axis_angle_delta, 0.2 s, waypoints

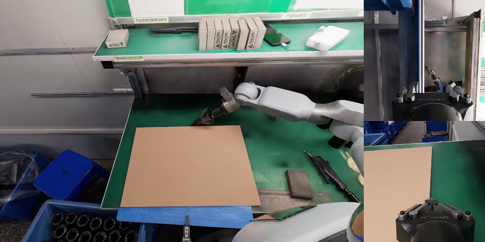R 576 5 14, 13 80 -58, 97 -23 -10, 0. L 183 162 23, 94 -33 0, 0 1 100, 46. Camera 72 191 707, 61 -16 -77, -30 -95 -3

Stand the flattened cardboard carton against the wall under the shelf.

right position: -0.7 0.3 -0.2; rotation: 0.51 0.78 0.36 0.5
left position: 0.6 -0.2 0.1; rotation: -0.93 0.11 0.36 0.1; gripper: 4.5
